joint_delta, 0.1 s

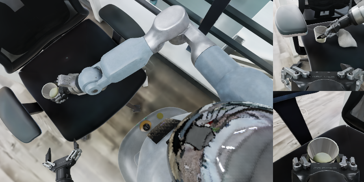R joints 11 80 -71 84 87 -19 28, 531 246 503, 47 60 -64, 79 -62 0, 70. L joints 108 -78 -72 -136 -16 33 42, 300 320 568, 78 -24 -58, -29 -96 0, 104. Camera 138 57 1385, 16 -13 -98, -63 -78 0

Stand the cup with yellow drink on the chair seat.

R500501500499500501499501
